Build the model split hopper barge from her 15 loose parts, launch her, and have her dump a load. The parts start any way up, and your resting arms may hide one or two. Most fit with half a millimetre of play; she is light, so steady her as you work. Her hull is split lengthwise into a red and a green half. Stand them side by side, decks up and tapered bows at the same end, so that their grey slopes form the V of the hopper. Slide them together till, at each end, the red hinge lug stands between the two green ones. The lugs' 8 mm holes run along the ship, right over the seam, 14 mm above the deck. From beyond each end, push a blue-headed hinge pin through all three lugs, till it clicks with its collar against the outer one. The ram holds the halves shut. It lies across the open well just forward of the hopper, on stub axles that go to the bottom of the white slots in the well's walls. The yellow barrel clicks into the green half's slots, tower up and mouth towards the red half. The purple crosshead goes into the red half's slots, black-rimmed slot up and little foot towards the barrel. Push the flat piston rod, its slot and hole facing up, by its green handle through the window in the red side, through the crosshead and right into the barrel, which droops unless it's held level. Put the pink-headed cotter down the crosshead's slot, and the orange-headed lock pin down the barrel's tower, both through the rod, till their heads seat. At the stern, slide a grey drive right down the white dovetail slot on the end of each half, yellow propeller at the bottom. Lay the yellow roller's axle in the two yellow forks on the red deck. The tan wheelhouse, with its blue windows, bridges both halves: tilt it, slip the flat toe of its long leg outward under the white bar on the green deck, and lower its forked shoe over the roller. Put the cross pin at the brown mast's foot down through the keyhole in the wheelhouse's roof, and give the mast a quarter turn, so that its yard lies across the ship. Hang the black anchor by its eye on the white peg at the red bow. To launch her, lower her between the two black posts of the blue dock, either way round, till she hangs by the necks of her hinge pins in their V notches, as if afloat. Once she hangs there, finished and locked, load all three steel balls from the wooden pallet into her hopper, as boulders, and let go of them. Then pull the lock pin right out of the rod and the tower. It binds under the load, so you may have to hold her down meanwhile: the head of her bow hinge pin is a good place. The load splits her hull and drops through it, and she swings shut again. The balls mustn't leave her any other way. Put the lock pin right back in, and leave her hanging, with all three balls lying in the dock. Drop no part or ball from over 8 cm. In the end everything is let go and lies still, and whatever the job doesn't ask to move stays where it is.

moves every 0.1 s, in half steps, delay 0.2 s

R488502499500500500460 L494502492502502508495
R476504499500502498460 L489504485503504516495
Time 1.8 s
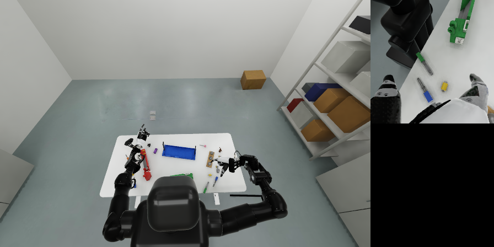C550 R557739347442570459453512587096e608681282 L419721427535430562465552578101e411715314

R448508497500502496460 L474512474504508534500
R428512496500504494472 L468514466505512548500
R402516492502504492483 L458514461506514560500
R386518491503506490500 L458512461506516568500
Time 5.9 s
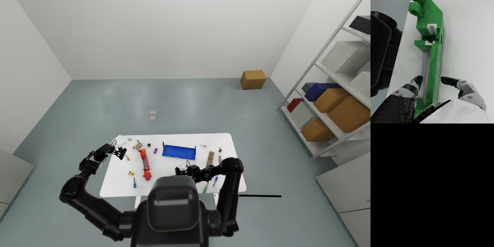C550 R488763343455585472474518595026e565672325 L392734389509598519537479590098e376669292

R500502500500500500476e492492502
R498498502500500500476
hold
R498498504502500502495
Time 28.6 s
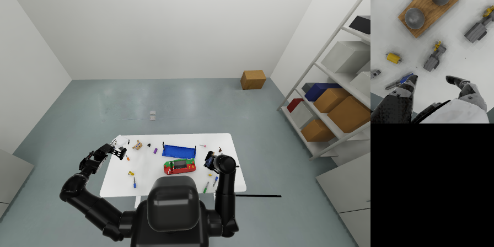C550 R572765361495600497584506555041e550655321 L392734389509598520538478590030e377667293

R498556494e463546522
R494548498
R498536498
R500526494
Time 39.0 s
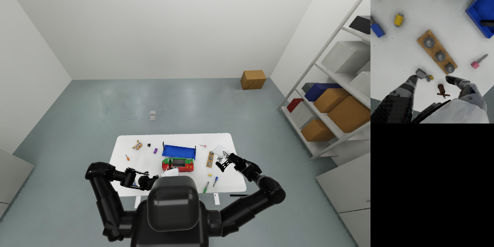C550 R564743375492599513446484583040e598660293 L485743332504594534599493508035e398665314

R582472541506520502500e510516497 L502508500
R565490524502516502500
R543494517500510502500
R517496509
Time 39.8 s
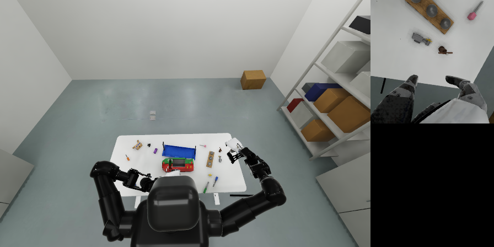C550 R585735386492598520464479591040e600662291 L486747331505594533599493507035e401668316

L502514500
L502528502
L500550502
L500564504
L502572502
L502574502
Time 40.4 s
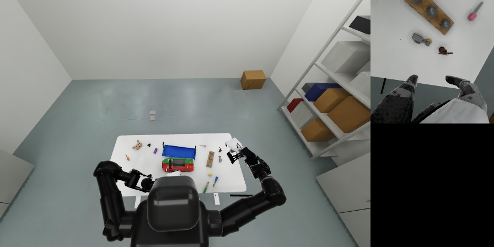C550 R585735386492598520464479591040e600662291 L487751332505594534599492506035e402671318

L502574502e509562509
L502574502e508562504
L500568502
L500562504
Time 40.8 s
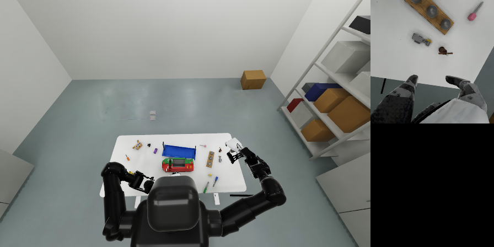C550 R585735386492598520464479591040e600662291 L487766333505594534600492506035e405682320

L500544504
L500528502
L502512502
L500504500
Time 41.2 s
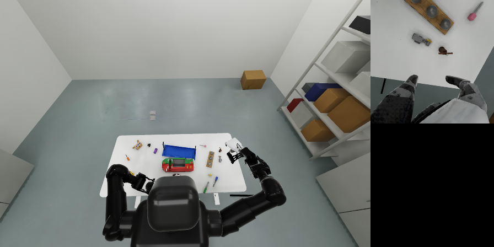C550 R585735386492598520464479591040e600662291 L487778334505594533600493507035e407691321

L500502500500500500463
L500500500500500500463
L500500500500500500485
L500500500500500500484
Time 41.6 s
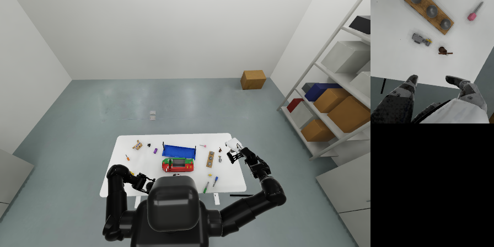C550 R585735386492598520464479591040e600662291 L487779335505594533599492507020e408692321

L498500500500500500484
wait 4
R486500495498504502486 L500488500
R473500490498508506486 L500474500
R443496481495518516493 L500444508506510506490
R422496471491528523500 L497422512511520511490
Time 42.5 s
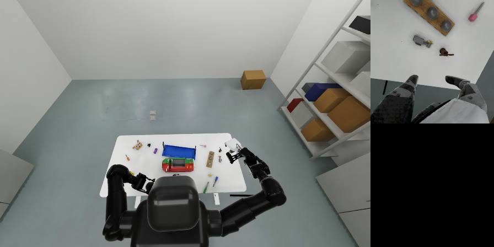C550 R583736385491598519466480592036e600662291 L487778334505594533599493507020e408690321

R398496462480536533500 L497400524523536523490
R388498457472544540500 L492390528532550534490
R388498459463540544500 L496382532539550542490e550342473
R396502462457534543500 L494384532541546549490e565346458
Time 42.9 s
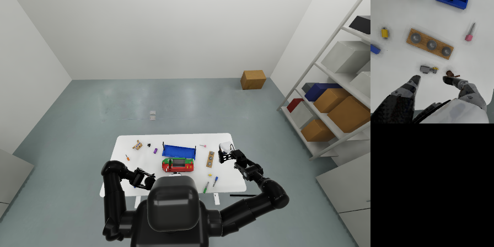C550 R566735379475596512494486599032e600660290 L486763335500591541599506487020e408674320

R406500466453528543500 L500390528537538546490
R408502468449522543500e478502539 L504396528532526538490
R415500473447514545500 L517432525521514521490
R420512469443510545500 L524462526511506509490e539468480
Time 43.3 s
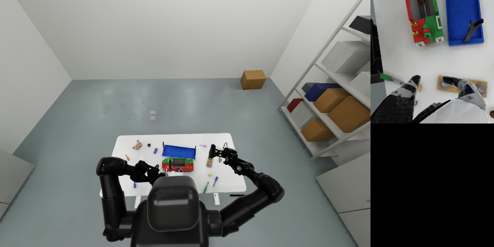C550 R544734371444583492518522596032e596659296 L483742340488577562584542465020e418649313

R418510471443502545500 L515488513e531482488
R414508471443496547500 L506494504
R408510468447490549500
R402514464449486549500
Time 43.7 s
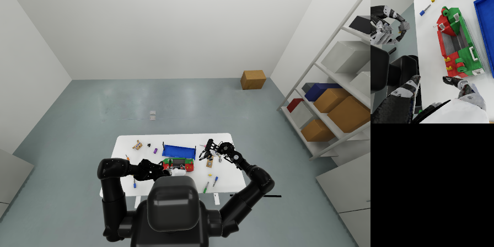C550 R529734365422555470510558580032e591661304 L486736344485572568579550465020e424642309

R406518464455484543500
R412518467466484536500
R433514474478490525500 Le513490491
R455512481487494513500 Le515488491
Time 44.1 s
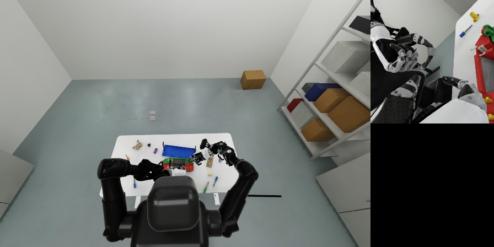C550 R507734358414507449475582552032e581673318 L486735344485571568579550465020e424641309

R480506493494498506500
R492502498e500514502
Re504510498
R506506502
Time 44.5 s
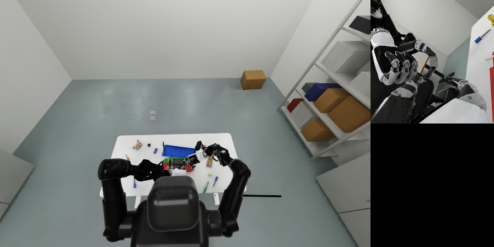C550 R499735354416494445465583544032e577679322 L486735344485571569579550465020e425640308

R506506502
R504502502
hold
hold
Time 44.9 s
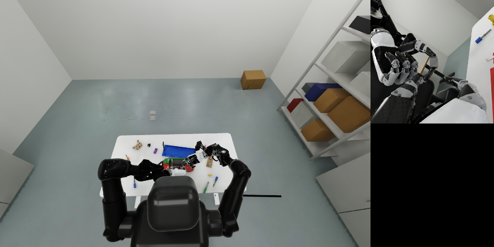C550 R499735354416494446465583543032e577680322 L486735344485571569579550465020e426640308

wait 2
R490500493
R481500487
R469496478
R461492476502500502500
R462492474
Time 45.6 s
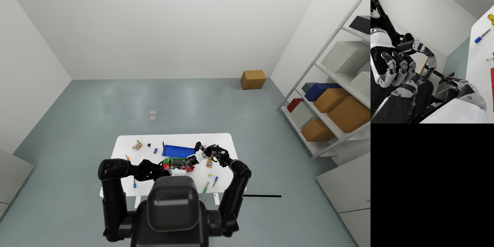C550 R497736353416494446466584544032e578679321 L486735344485571569579550465020e426640308

R464494474
R471494480
R479494485e502506500
R488496493e504508500
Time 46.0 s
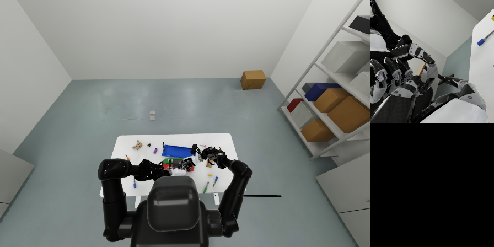C550 R490735348416494447466583544032e578678321 L486735344485571569579550465020e426640308

R498504496
R502502498500500500471
R500500498500500500471
R500500498500500500490
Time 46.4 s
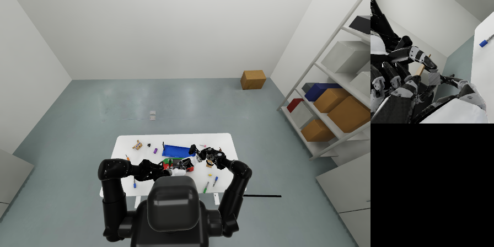C550 R488734347416494446466583545023e578679321 L487735344486571569579550465020e426640308

R500500500500498500490
R500498500500498500490
hold
hold
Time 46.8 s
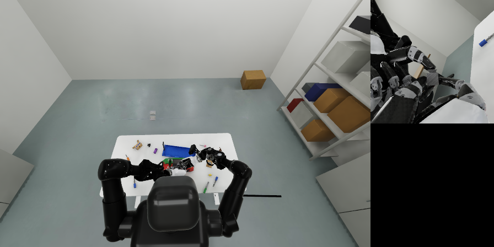C550 R488734347416494446466583545015e578679321 L487735344486571569579550465020e426640308

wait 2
L500500502500500500523
L500500502500500500523
L500500502500500500518
L504498500500500498505
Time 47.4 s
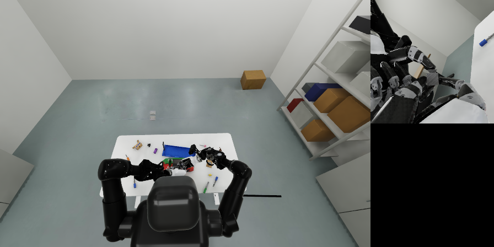C550 R488734347416494445465583544015e578679321 L486735344486571569579550465026e426640308

L504498500
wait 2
L505490490
L505482482
R508498506508500498490 L494462470500498498500
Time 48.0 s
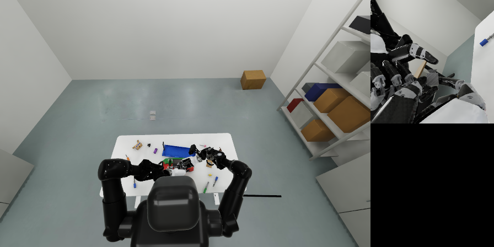C550 R488734347416494445465583544015e578679321 L486735344485571568579550465033e425639307

R515494513516498495490 L482446463498496498500
R527486522531492488490 L440460500493482490500
R534480530545490483490 L399482542489466479500
R542478539559488480490 L378502561484450473500
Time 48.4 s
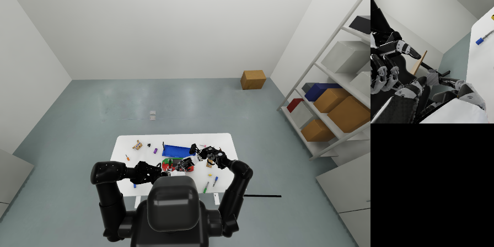C550 R490734348417502444467580551015e579677320 L484728338485573566581547466033e420636302

R546482541566488476490 L380508561480446469500
R545484543570490476490 L382508565478440463500
R546486539570490476490 L380510565476436460500
R550490539570492476490 L380510563478434461500
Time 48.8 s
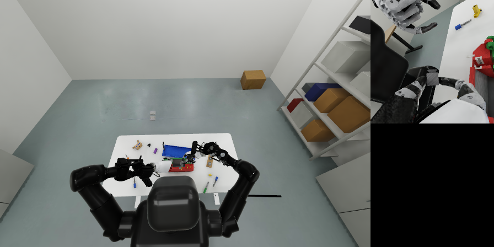C550 R499733356426540446474557578015e583669316 L462728349480584551596528491034e399641298

R552492541570494476490 L382512561480434463500
R557504544569500478490 L384512561482434463500
R561514548569506482490 L382514561484434463500
R565548546561516490490e535544480 L378514561486434463500
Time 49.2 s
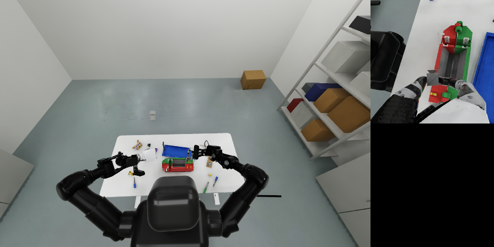C550 R509732366439575473476514596015e589665308 L439730362487595529594502534034e385650292

R565582544554524497490e524570503 L378516561488434465500
R553608523530528506490 L378516561494440472500
R532610508511524511490 L378516561495446476500
R516582505502514508490 L391516553499456482500
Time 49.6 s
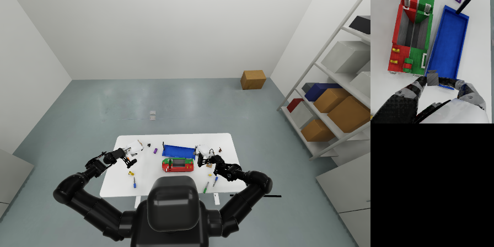C550 R521738377444582515486473595015e595671305 L419731374501598518571486569034e380656290

R510562499498508506490e506564498 L407516546499466488500
R502528498e513548487 L440512530498480494500
R511532489494504500490 L459508522500490498500
R506514494 L483506509
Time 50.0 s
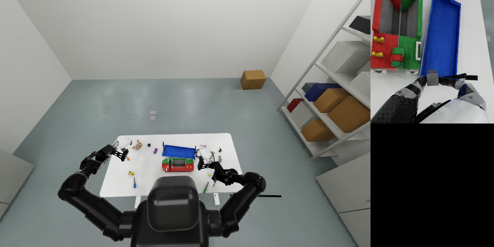C550 R525752380441576528499465594015e594685309 L395733387509598519540479589034e379661293

L496504502
L504502500
hold
hold
